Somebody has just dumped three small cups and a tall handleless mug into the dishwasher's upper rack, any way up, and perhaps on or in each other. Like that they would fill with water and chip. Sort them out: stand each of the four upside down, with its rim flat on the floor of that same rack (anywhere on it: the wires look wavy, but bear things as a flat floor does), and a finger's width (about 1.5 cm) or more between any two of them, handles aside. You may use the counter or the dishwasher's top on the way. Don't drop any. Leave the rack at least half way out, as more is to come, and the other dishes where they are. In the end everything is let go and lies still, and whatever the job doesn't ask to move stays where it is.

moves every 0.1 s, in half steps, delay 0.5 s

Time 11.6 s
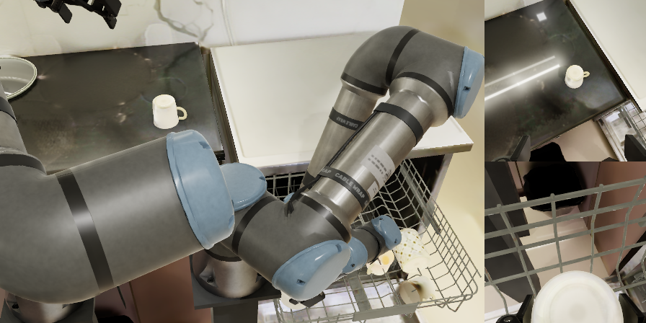C542 R532778434439579507511500599081 L433611466514588546596499472087

hold
hold
hold
R500500498498500500514
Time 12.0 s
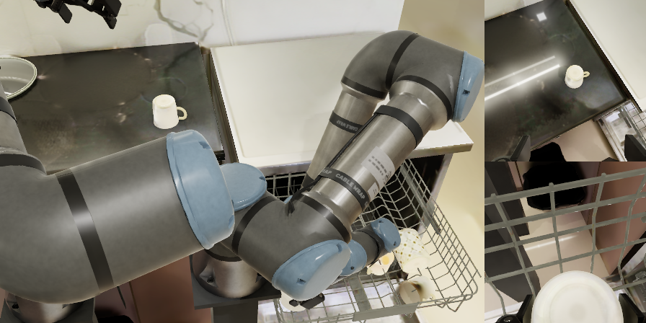C542 R532780434439579507511500599081 L433611466514588546596499472087

R500498498498500500507
R511486498498500500507
R521472496498500500507
R541450499503496497507
R560434499506494491500
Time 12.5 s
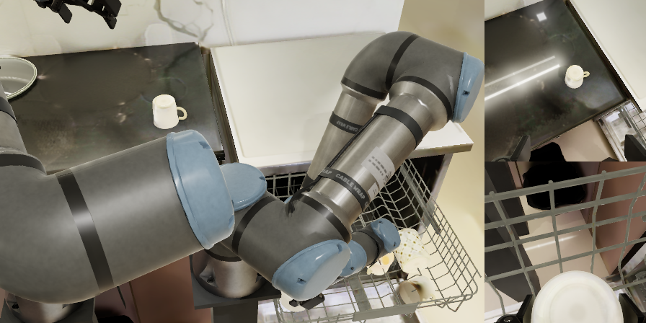C542 R532780434439579507511500599081 L433611466514588546596499472087

R589426505518478473500
R612422512530466457500
R631428520538450439500
R643434529543438425500
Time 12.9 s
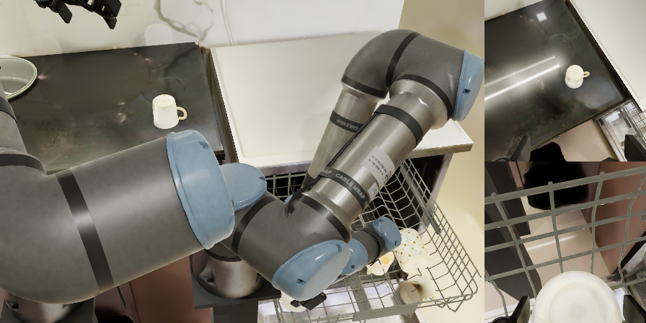C542 R534778434439579506511501599088 L433611466514588546596499472087

R650444535541428417500
R651450539538422410500
R652460543532418409500
R650468545527416406500
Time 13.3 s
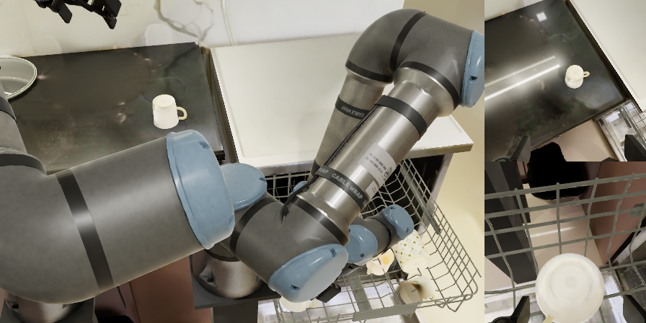C542 R544770435448585507501492600088 L433611466514588546596499472087

R638488544517422414500
R622508541511430421500
R593526535505448440500
R567540529503464458500
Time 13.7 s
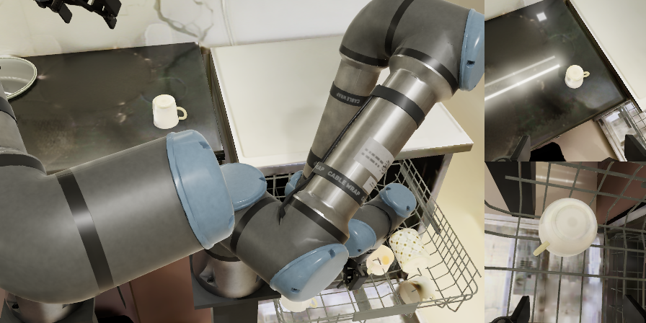C542 R562764439478597512466481592088 L433611466514588546596499472087

R543534520502478474500
R524526511501488486500
R513514505500494492500
R505508503
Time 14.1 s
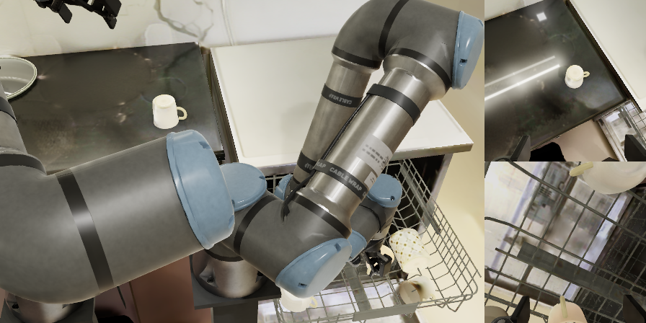C542 R578763444508598517434492575088 L433611466514588546596499472087

R502504500
hold
hold
hold
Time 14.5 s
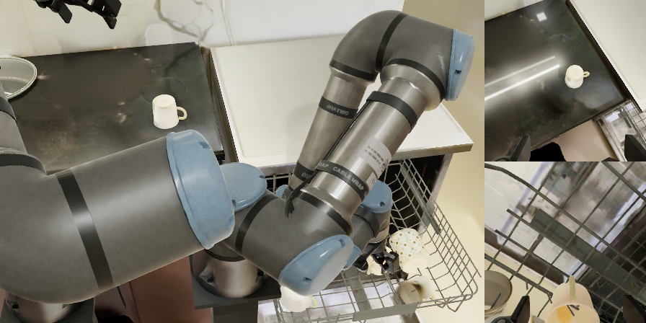C542 R583767447517597519427499569088 L433611466514588546596499472087

hold
hold
hold
R500498500500500502460
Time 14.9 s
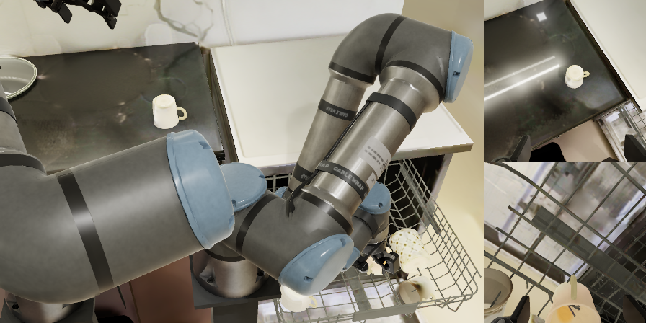C542 R584768447518597519427500568088 L433611466514588546596499472087

R500500500500500502460
R503514505500500500460
R508530510
R511552515500502498460
R513570515500502498468
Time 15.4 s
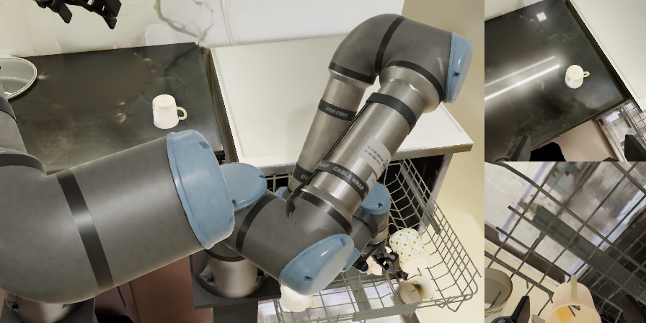C542 R584768447518597519427501568088 L433611466514588546596499472087

R513574515500502500482
R513572515500502500484
R512562513500500500488
R508550508
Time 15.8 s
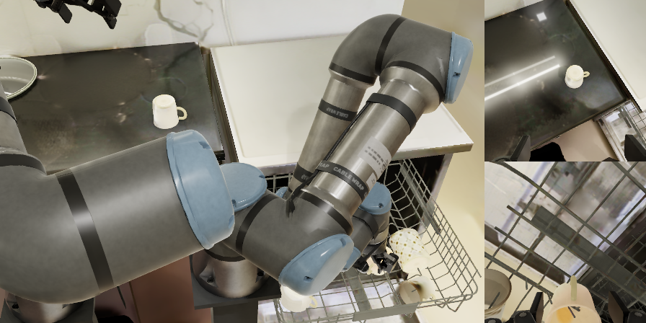C542 R584770447518597519427500568050 L433611466514588546596499472087

R505536505
R503522503
R502514500
R500508500
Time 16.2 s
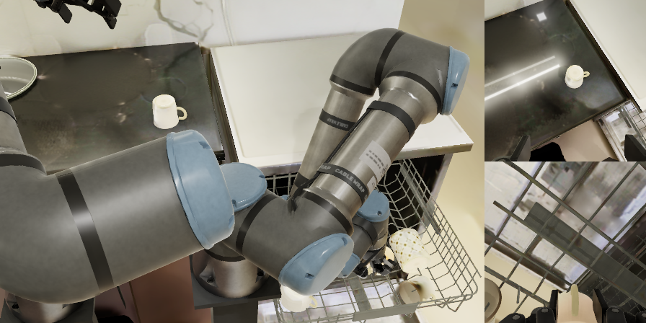C542 R586778449518597519427500569033 L433611466514588546596499472087

R500504500
hold
hold
hold
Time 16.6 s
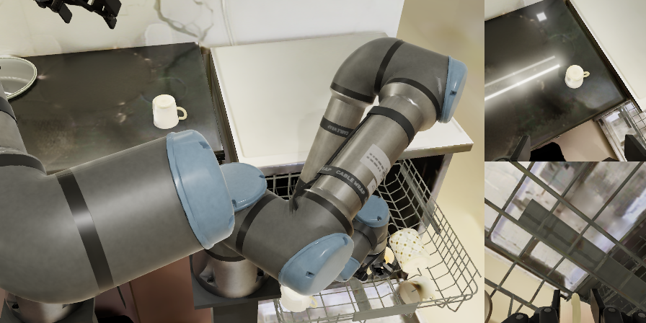C542 R586782450518597519427500569033 L433611466514588546596499472087

hold
R500500500500500500468
R500498500500500500468
R500498500500500500468
hold
R500498500500500500476
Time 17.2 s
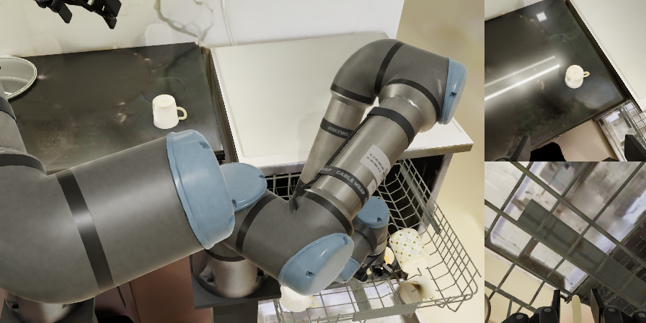C542 R586783450518597518427500569033 L433611466514588546596499472087

R500496500500500500491
R500482500500500500492
R500466500500500500492
R500428502499502504492
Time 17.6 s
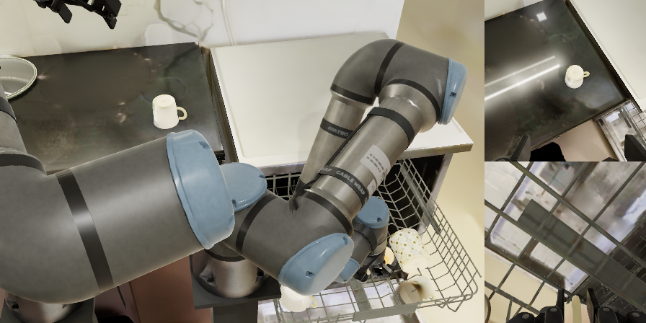C542 R586783450518597518427500569010 L433611466514588546596499472087

R498396502496502509492
R497358505492504517492
R494330507489506524492
R492312508485508532492
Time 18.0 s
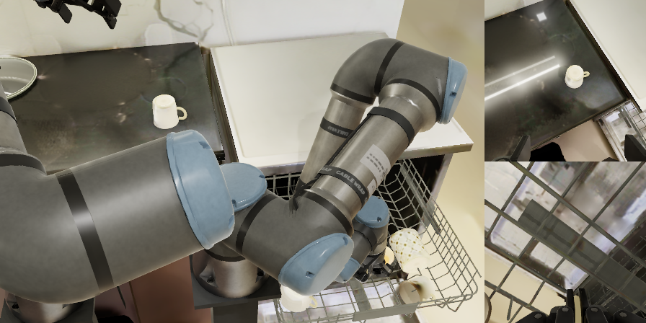C542 R586781450518597518427500569008 L433611466514588546596499472087

R487300512482510535492
R485294513479512540492
R484290517478512542492
R483288523476512546492
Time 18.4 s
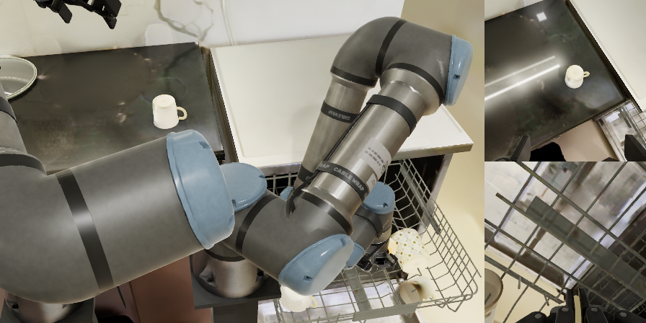C542 R586768451514598516428499569008 L433611466514588546596499472087

R483286529475514548492
R482286535472514551492
R481286541470514553492
R479286551465516556492
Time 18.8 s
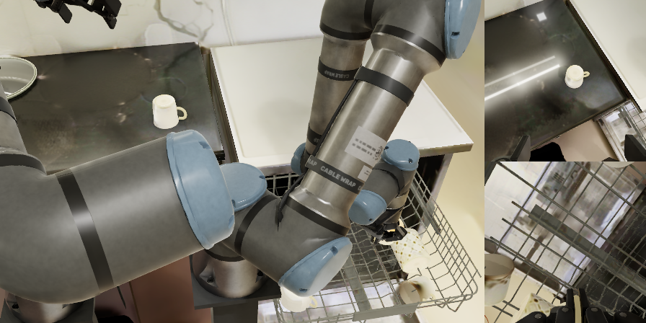C542 R585745453499600508432494573008 L433611466514588546596499472087

R477288558463516557492
R474294570458516562492
R472298584455516564492
R467312603450516569492
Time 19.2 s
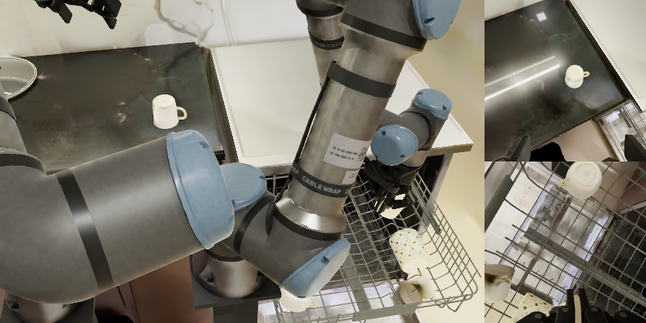C542 R584720457479598498437488577008 L433611466514588546596499472087

R464326619445516574492
R461364643441516575492
R460396663438514577492
R463454660444512568492
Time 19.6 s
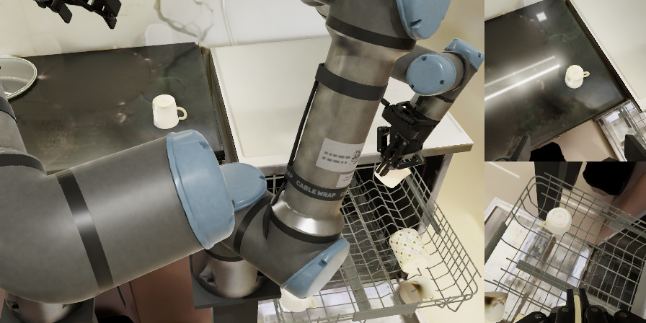C542 R581696464456588485446487583008 L433611466514588546596499472087

R467504652450510559492
R475536615464506543492
R482556582475504529492
R489548549484502517492
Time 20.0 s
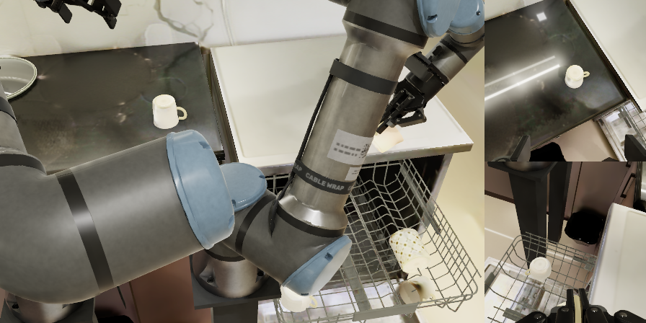C542 R577677479430566471455491589008 L433611466514588546596499472087

R494534527492502508492
R497522514495500505492
R498512508
R499506504
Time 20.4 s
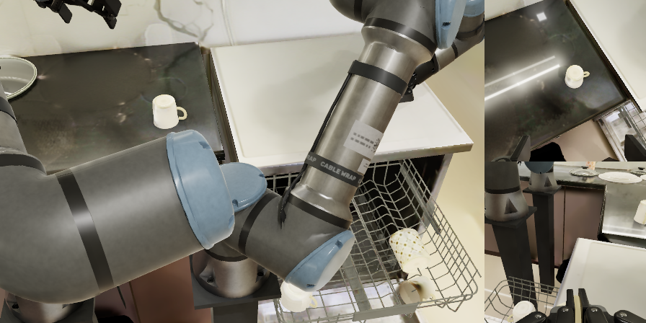C542 R573676496417542463459499591008 L433611466514588546596499472087

R500504502
hold
hold
hold
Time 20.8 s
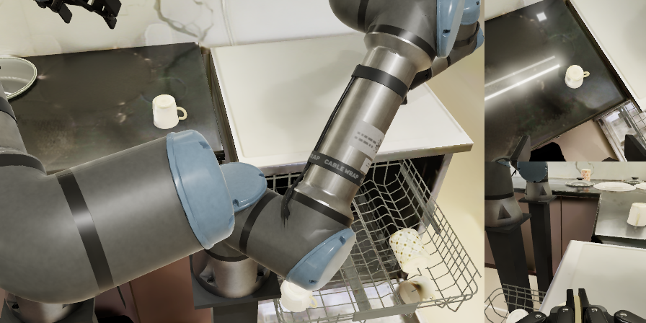C542 R572680499415537462459500591008 L433611466514588546596499472087

hold
hold
hold
R500508500
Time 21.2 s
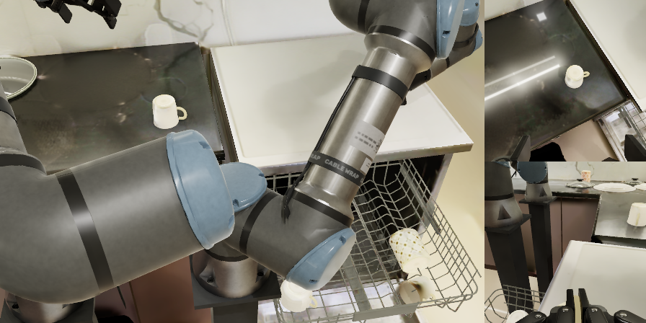C542 R572681499415537462459501591008 L433611466514588546596499472087

R500518500
R500524500
R500528500
R500526500
R500522500
R500516500
R498510500
R498506500
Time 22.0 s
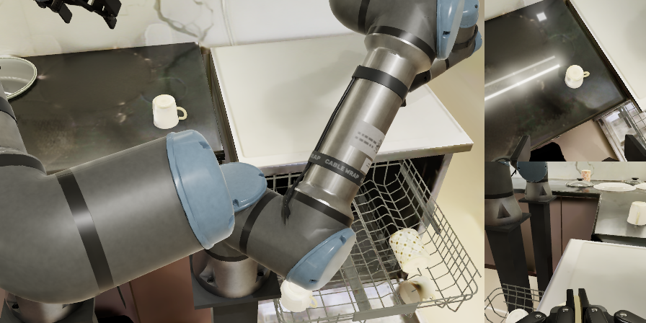C542 R572683499415537462459500591008 L433611466514588546596499472087

R498504500
hold
hold
hold
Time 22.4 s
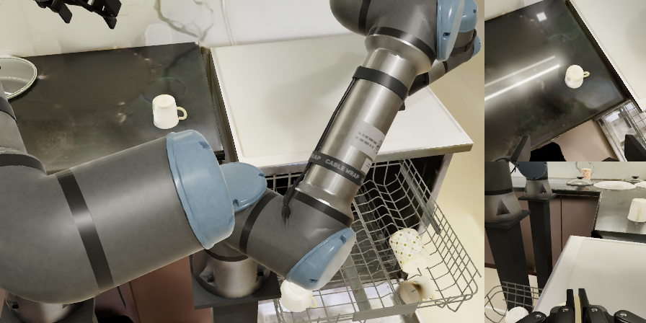C542 R572685499415537462459500591008 L433611466514588546596499472087

hold
hold
R502500500500500498540
R502500500500500498540
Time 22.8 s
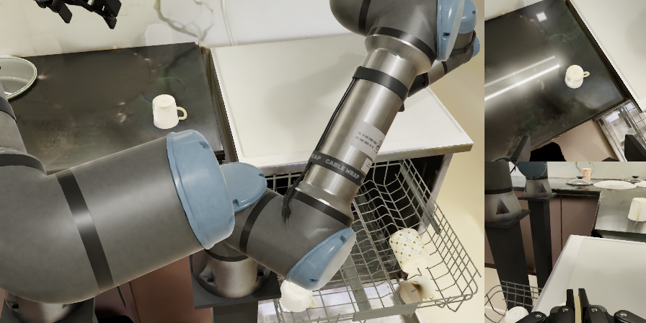C542 R572686499415537462459500591008 L433611466514588546596499472087

R517492506500500500540
R530486513502500500540
R537482516506500491540
R540484515508500481540
R525492509520500457540
R511496505531500433540
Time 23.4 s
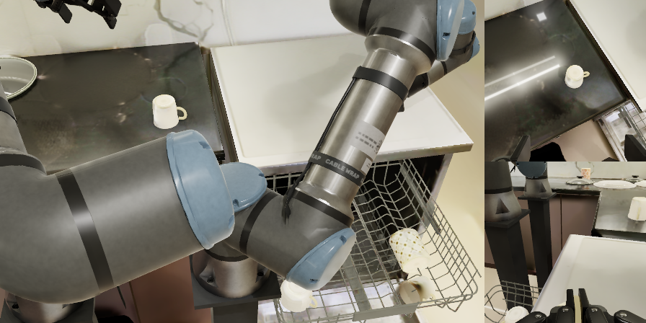C542 R572686499415537462459501591014 L433611466514588546596499472087

R495502497540500410537
R481508492548500394527
R474512488552502384512
R468512487555502379500
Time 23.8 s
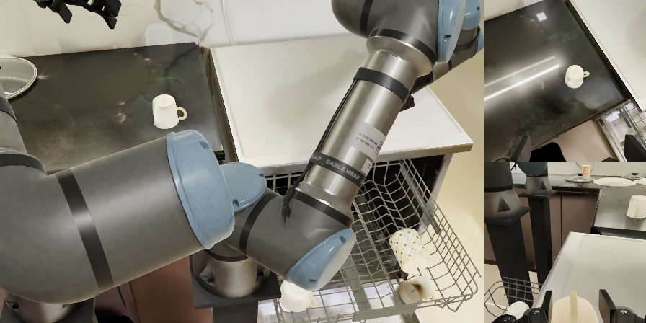C542 R576684501417542463459500591051 L433611466514588546596499472087

R465512484557502377500
R465510484557502377500
R463510484560500376500
R465508484560500376500
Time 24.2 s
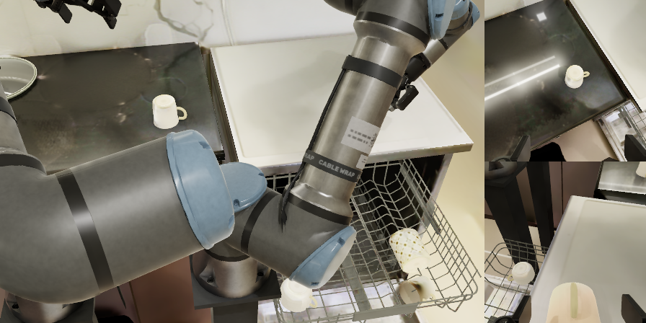C542 R575685500440575472459501591088 L433611466514588546596499472087

R465506484560500376500
R465504482560500376500
R471504483558500382500
R474502486555500387500
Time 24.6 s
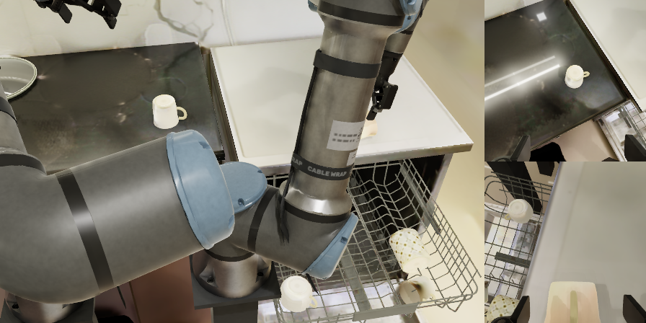C542 R571688499486599492459502591088 L433611466514588546596499472087

R486502491547500408500
R493504494539500427500
R499500496527500453500
R500500498517500471500
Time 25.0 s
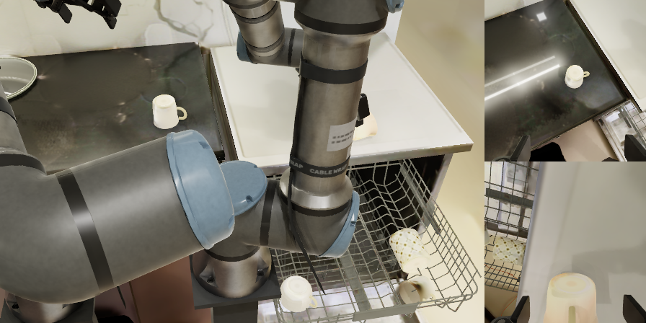C542 R567690497538592514459503591088 L433611466514588546596499472087

R500498498507500485500
R500498500504500493500
hold
hold
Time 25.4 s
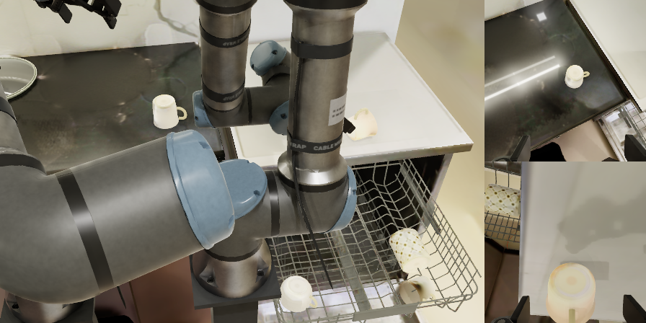C542 R565691496568568529460501592088 L433611466514588546596499472087

hold
hold
hold
hold
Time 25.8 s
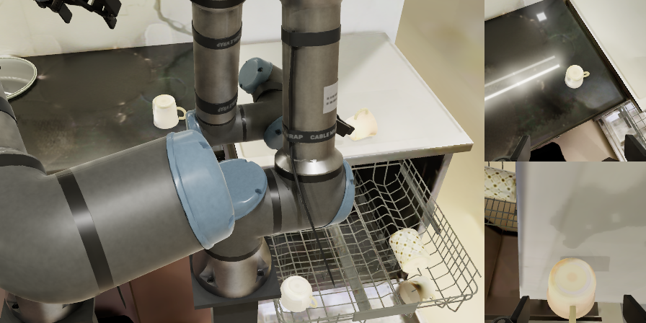C542 R565691496572562531460500592088 L433611466514588546596499472087

R514512503
R525522507
R540536515502502500500
R553546520
